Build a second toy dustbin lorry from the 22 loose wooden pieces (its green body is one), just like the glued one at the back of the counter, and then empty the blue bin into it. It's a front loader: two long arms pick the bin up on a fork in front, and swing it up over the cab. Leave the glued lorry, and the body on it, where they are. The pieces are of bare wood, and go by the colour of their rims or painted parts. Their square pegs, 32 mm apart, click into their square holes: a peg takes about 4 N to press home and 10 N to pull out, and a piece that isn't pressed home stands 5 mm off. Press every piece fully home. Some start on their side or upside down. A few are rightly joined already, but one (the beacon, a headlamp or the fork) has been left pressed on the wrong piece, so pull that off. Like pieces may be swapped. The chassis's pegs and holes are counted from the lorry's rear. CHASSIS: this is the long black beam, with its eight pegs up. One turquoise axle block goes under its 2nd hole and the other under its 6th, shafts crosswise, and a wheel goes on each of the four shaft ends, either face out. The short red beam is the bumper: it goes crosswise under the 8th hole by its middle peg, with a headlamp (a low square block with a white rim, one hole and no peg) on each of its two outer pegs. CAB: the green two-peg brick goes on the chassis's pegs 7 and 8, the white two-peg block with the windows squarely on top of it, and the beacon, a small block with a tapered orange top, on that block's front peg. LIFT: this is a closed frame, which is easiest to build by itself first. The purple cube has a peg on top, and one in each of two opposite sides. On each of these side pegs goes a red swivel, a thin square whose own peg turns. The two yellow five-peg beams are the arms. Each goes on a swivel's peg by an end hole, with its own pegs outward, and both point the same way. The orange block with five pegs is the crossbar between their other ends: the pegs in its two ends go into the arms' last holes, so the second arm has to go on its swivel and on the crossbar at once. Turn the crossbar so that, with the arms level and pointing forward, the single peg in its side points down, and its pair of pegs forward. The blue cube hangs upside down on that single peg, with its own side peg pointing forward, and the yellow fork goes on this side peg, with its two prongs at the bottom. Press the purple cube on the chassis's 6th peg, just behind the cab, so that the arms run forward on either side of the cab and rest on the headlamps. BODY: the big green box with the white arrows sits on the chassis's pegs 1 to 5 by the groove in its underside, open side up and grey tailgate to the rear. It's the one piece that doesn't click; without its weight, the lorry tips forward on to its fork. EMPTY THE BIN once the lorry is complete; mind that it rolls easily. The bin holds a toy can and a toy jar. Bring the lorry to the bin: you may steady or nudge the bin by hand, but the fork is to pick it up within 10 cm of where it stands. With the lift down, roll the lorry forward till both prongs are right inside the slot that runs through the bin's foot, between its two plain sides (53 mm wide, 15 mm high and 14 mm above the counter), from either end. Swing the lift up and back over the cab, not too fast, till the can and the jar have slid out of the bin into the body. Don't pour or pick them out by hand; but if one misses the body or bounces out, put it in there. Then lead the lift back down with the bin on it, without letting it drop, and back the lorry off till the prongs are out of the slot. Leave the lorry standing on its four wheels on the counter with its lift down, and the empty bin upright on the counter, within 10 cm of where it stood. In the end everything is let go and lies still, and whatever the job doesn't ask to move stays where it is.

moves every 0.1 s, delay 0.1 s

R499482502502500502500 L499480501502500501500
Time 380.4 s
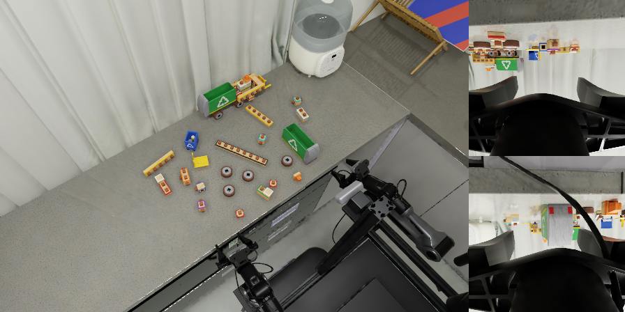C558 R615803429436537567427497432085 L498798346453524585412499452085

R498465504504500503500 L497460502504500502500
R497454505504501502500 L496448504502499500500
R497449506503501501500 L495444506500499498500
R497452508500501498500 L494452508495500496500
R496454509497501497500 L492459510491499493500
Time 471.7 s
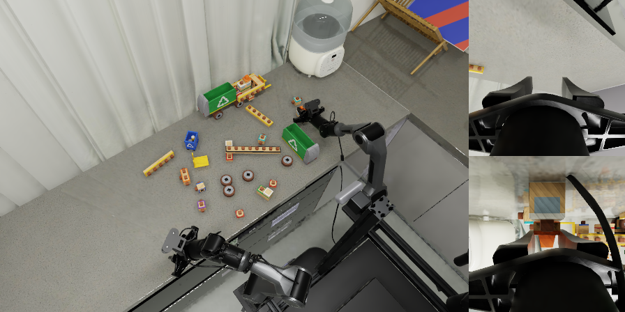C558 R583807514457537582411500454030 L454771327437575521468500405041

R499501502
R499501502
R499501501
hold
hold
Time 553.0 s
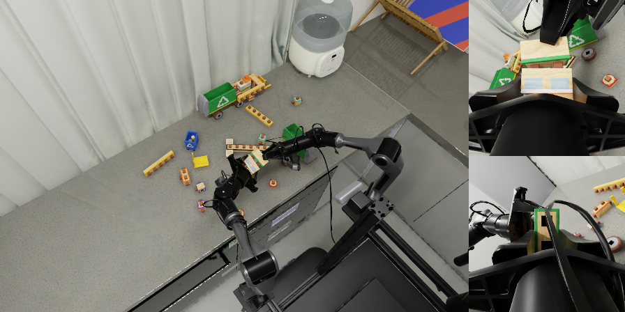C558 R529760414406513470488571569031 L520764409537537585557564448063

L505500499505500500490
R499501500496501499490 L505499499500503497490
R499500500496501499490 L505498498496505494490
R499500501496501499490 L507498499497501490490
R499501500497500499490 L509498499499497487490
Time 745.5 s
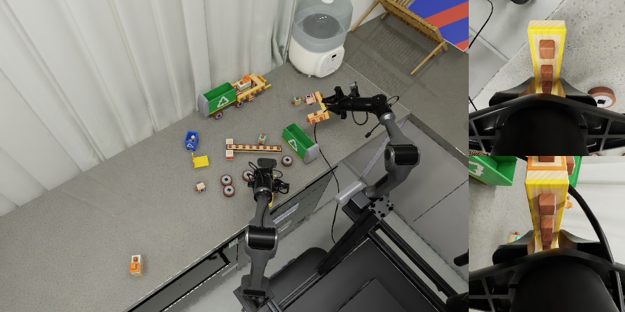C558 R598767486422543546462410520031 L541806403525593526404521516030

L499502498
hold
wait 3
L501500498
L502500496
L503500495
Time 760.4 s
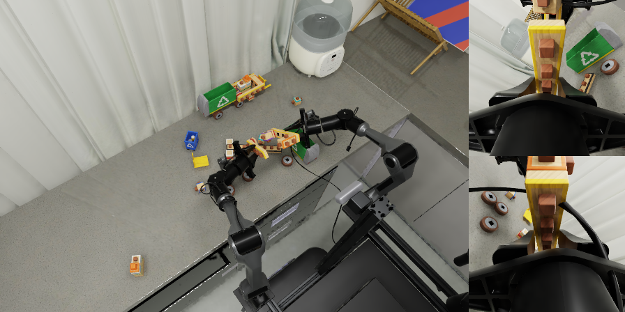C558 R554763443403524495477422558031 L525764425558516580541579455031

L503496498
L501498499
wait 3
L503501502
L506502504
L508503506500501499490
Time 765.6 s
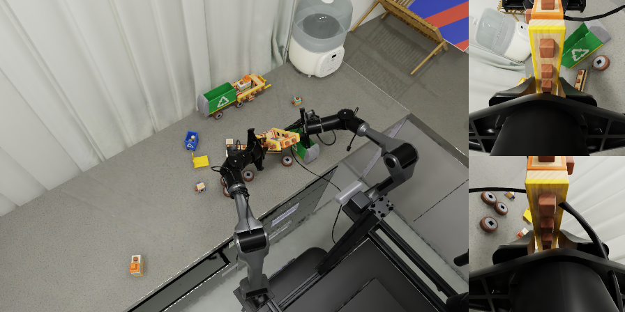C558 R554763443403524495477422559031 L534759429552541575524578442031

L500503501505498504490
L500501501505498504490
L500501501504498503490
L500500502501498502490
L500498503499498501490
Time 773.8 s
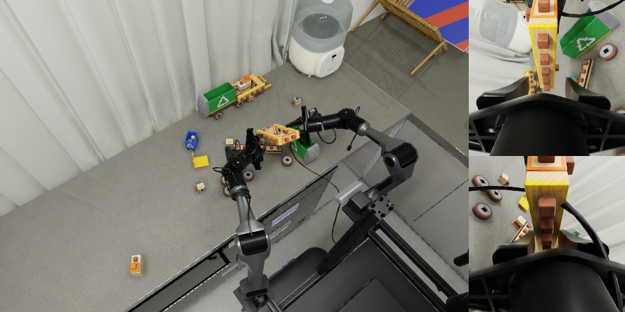C558 R555765448404527501479422558031 L531759430544542579522581445051

R498498493500497501490 L503501501
R499498497
hold
hold
hold
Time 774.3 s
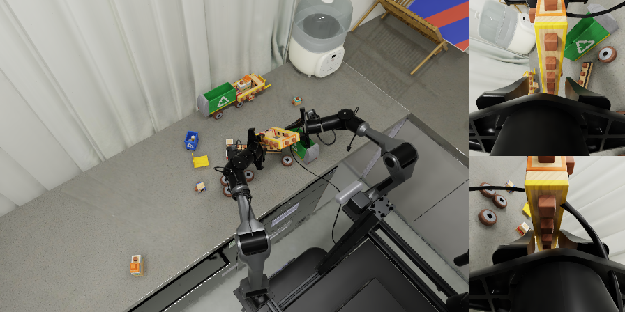C558 R555764445404526498477422558031 L532759430544542579523580445051

hold
hold
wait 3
L497491493500500500525
L493483487500500500525
L490475482501501502512
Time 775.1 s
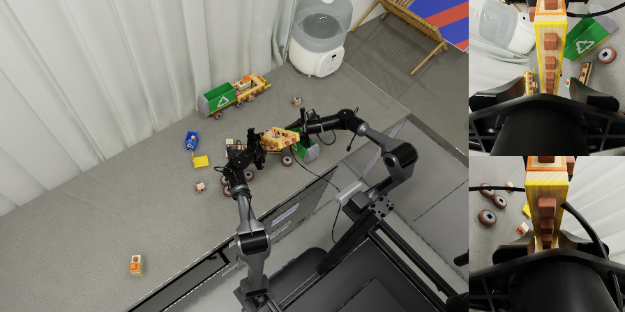C558 R555764445403526498478422558031 L531757429545541579524580445075

L489470478502502505500
L490478481504504512500
L490488485506506518500
L491498489506507522500
L489502491506508524500
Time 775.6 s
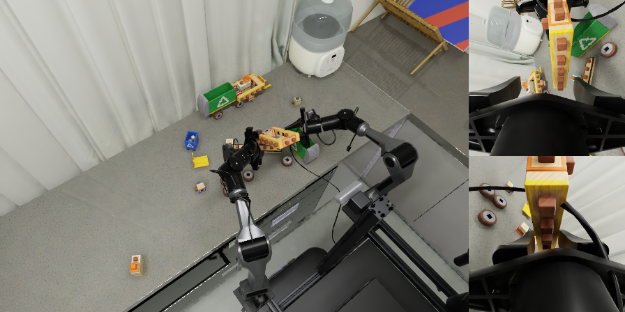C558 R555764445403526498478422558031 L528750424543543580510585449075

L487504492506508525500
L485506492506508526500
L484508493505508526500
L483509493504508526500
L483510493503508526500
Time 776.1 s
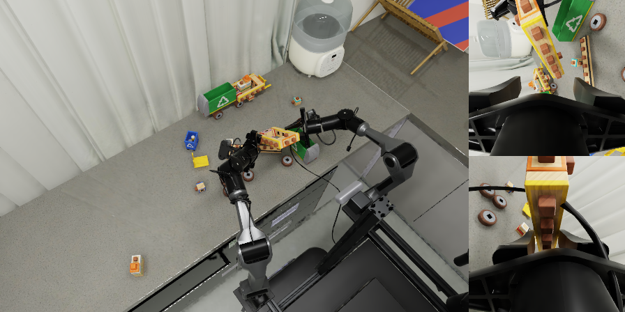C558 R555764445403526498478422558031 L524753421537551577474586455075

L482511493503508527500
L481511494503509527500
L481512494502510527500
L480514494501510526500
L479515495501510526500
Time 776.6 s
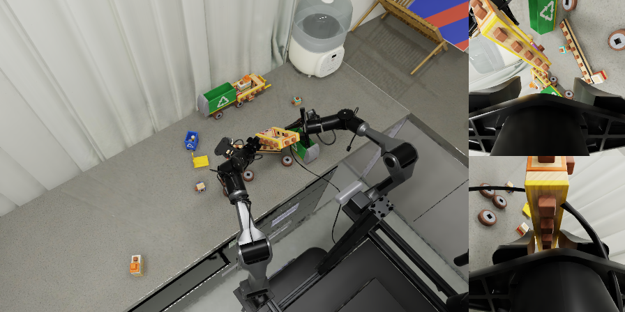C558 R555764445403526498478422558031 L519758419531560574443574464075

L478516495500510526500
L478517495499510526500
L478519495498511526500
L478521496497511526500
L477522496496512525500
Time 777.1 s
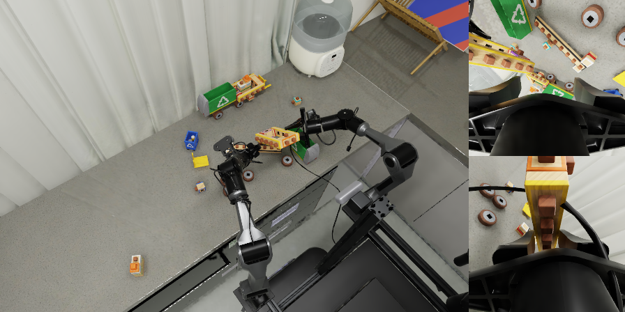C558 R555764445403526498478422558031 L513762417524568570420555474075

L477523496495512525500
L479522496495512524500
L480519497495511521500
L483517497496509518500
L486513498497506513500
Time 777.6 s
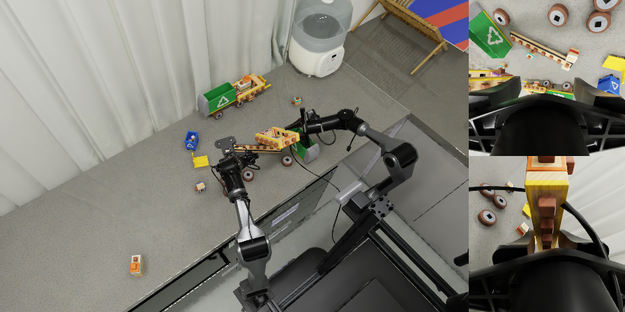C558 R555764445403526498478422558031 L508769416517576563406532486075

L487510498497505512500
L487511498497505512500
L486513498496505513500
L486513498496506513500
L486512497496506513500
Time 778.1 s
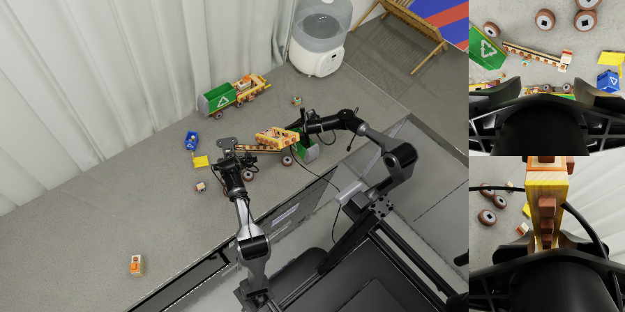C558 R555764445403526498478422558031 L506771415514579560403522493075

L488510498497504510500
L490507498498502508500
L491506498498501506500
L491506499498500505500
L491506499498500505500
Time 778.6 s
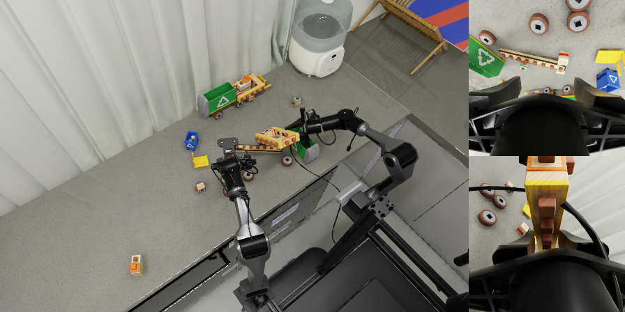C558 R555764445403526498478422558031 L505773415512580558402518496075

L491505498498500505500
L492504499499500504500
L495503499499500503500
L497502500
L498501500
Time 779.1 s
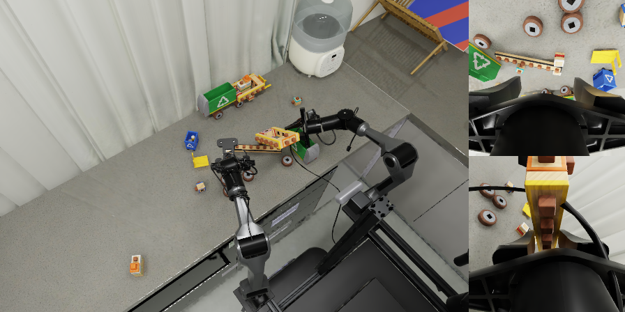C558 R555764445403526498478422558031 L503774414509582557401514496075

hold
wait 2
L496506499498504506500
L491511497496509512500
L487516496494513516500
L486518496492515518500
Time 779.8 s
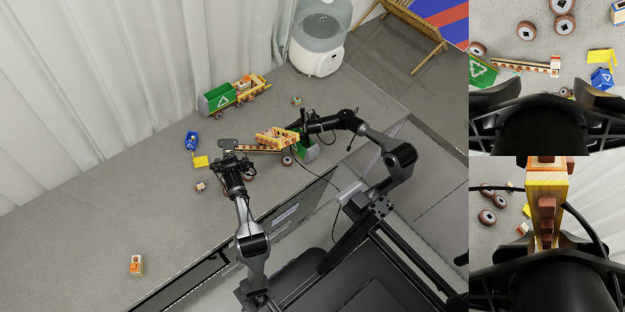C558 R555764445403526498478422558031 L500777414504585553400502505075

L487519496491516518500
L487519495490516518500
L487517494490516517500
L486517494490516517500
L486517494489516516500
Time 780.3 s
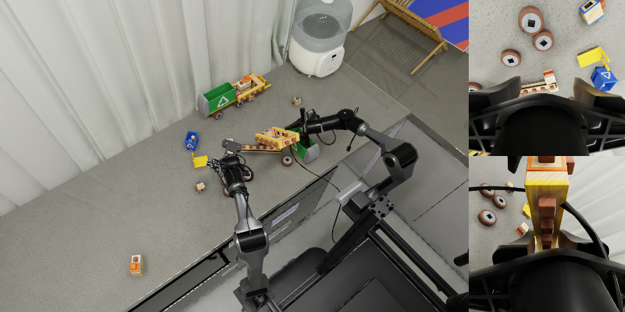C558 R555764445403526498478422558031 L495784413496590543405483526075

L486517493488516516500
L486517493488516516500
L486515493488517516500
L485514493487517516500
L485515492486517516500
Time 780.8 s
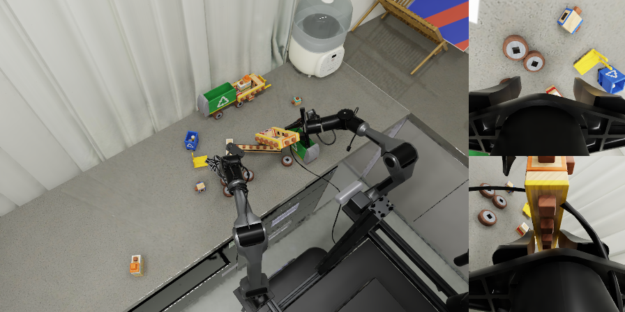C558 R555764445403526498478422558031 L490791412487594532419471551075

L485515491486516515500
L485513492486516515500
L485512491486516515500
L485512491485516515500
L485511490484516514500
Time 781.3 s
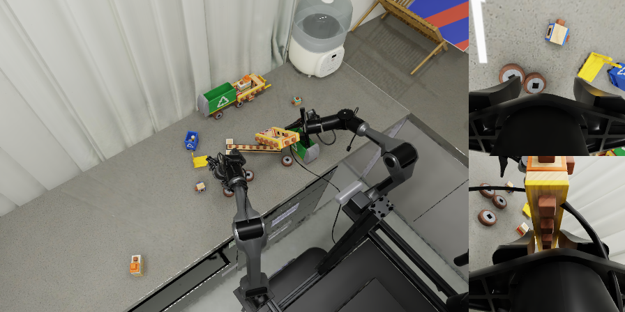C558 R555764445403526498478422558031 L485798411476595520442469575075

L485512489483516514500
L485510489483517514500
L485508490484516514500
L488503490488511511500
L489502489488510510500
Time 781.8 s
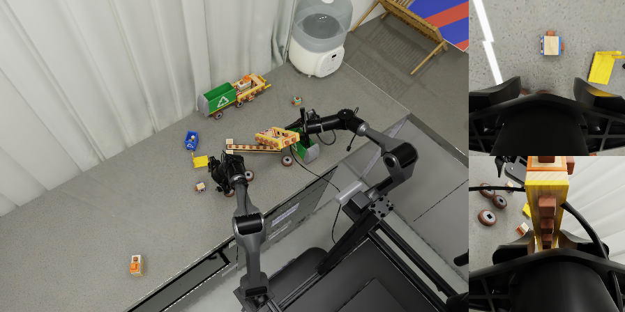C558 R555764445403526498478422558031 L482803410467594512464476590075

L489502489487509510500
L489503488487509510500
L489503488486511511500
L488501488485512512500
L489500488487510511500
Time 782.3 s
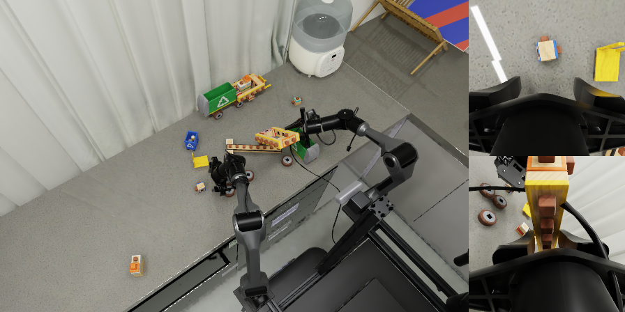C558 R555764445403526498478422558031 L480805411461592507480484597075

L489500487485511512500
L489499487484513513500
L490497487487509511500
L491496487490504508500
L491494487493500506500
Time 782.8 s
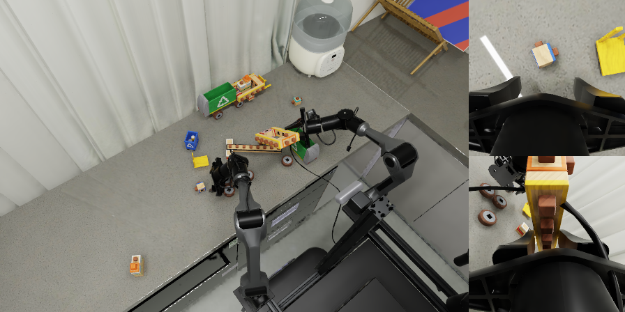C558 R555764445403526498478422558031 L479807411454589504497494600075

L492494487494499505500
L492493487495499505500
L492493487495499505500
L493494489496499504500
L496494493498499503500
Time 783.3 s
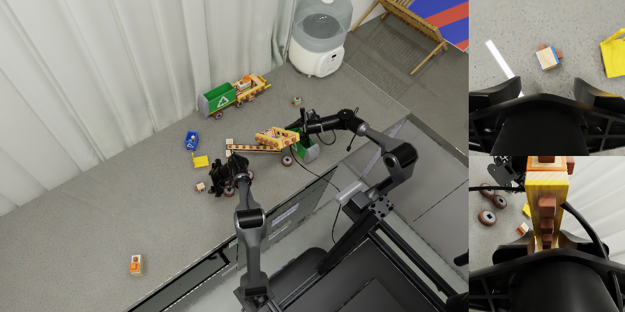C558 R555764445403526498478422558031 L478807408451587500496498600075

L498495496
L499497498
hold
hold
hold
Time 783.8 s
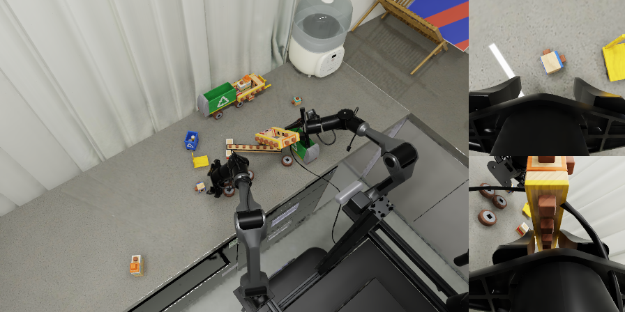C558 R555764445403526498478422558031 L477806407450587499496499600075

L487500505
L475499510
L476499510
L479509507
L484516505
L488517507
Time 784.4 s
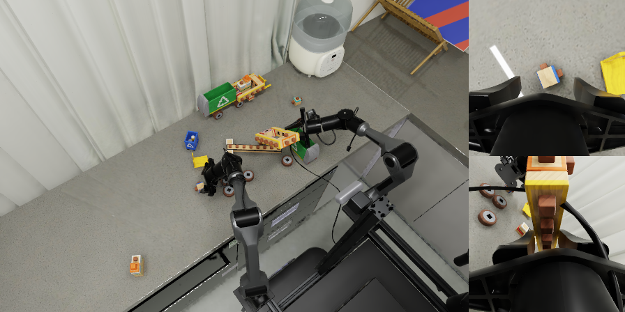C558 R555764445403526498478422558031 L470807408450586497495501600075

L490516508
L492515507
L494514505
L495513504
L495509504
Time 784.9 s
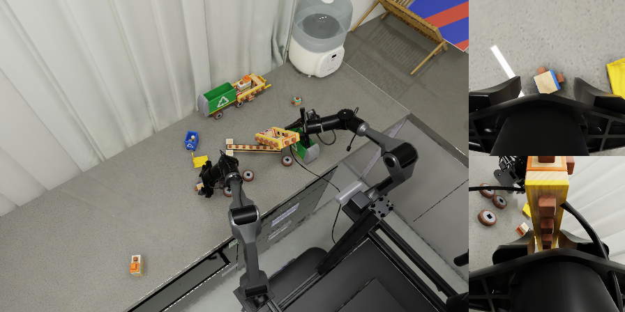C558 R555764445403526498478422558031 L467813409450586497496501600075

L495509504
L495510504
L495511503
L495510503
L496506503
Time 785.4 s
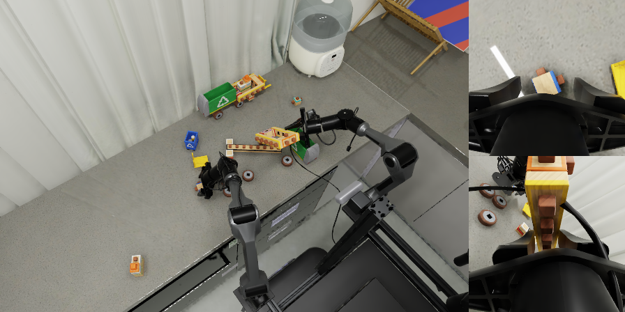C558 R555764445403526498478422558031 L467815409450586498496501600075

L497504504
L498503504
L498503503
L498502503
L498502503
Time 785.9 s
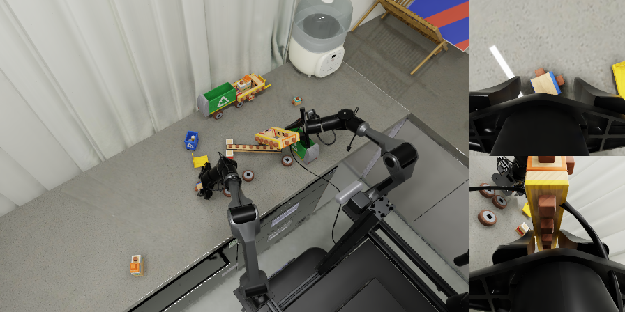C558 R555764445403526498478422558031 L466816410450586498496500600075

L498501502
hold
hold
hold
hold
L500499501500500500460
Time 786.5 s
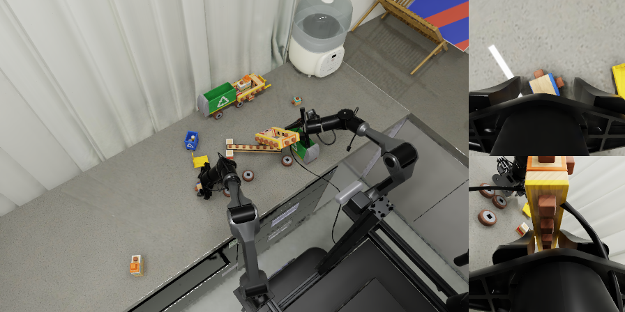C558 R555764445403526498478422558031 L466817410450587498496500600075

L500499501500500500460
L500499501500500500460
L500499501500500500460
L500499501500501500460
L500499501500501500460
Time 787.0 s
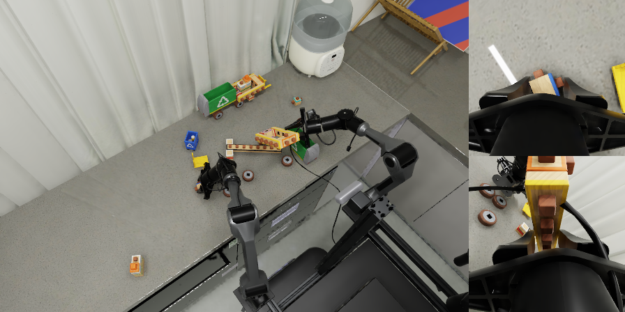C558 R555764445403526498478422558031 L466817410450587499496499600046

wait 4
L500487500
L501475499
L501473498505493498490
L502476495510487496490
L502482494514482494490
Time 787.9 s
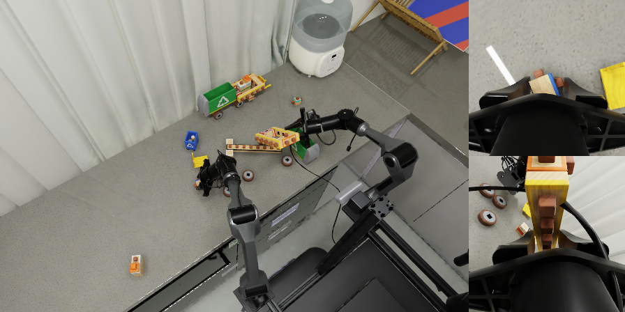C558 R555764445403526498478422558031 L465809411451587502491493599046

L503486494515480493490
L504489494514480492490
L504491494514480491490
L504492493514480491490
L505493493514479490490
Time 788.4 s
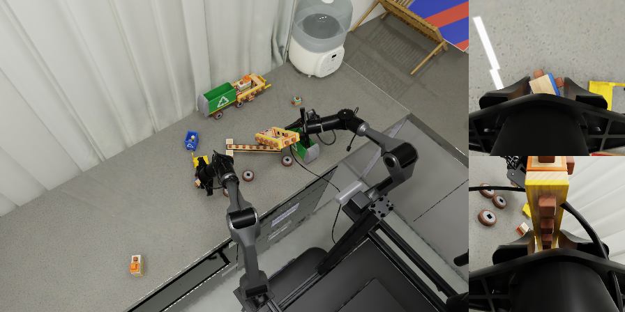C558 R555764445403526498478422558031 L466805410457590507467477592046

L506495493513479490490
L506498493512479489490
L507499493512479489490
L507499493512479489490
L507499493512479489490
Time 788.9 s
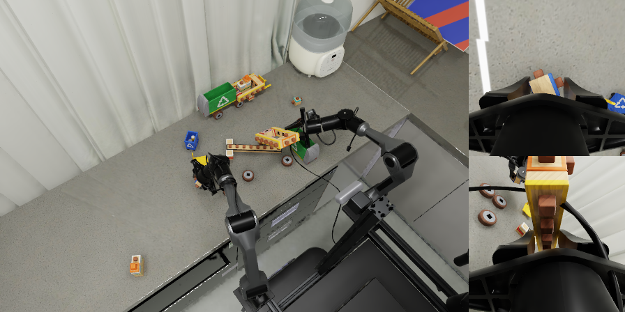C558 R555764445403526498478422558031 L466802408465593511440469574046

L507499494512479489490
L507500495511478489490
L508500496511478488490
L508501496511478488490
L508501495511478488490
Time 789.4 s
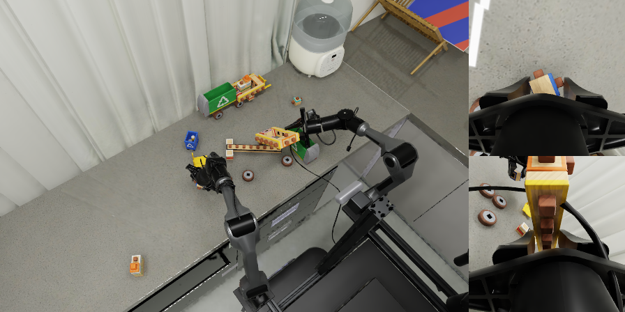C558 R555764445403526498478422558031 L467801405472595515418468548046

L508501495511478488490
L508502496511478487490
L508502497511478487490
L508502498510478487490
L509502498510478487490
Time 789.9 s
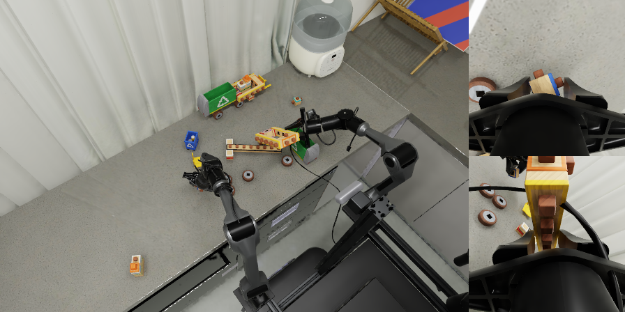C558 R555764445403526498478422558031 L468801402479596518405475518046

L509502498510478487490
L509502498510478487490
L509502499510478487490
L509503500510477487490
L509503500509477487490
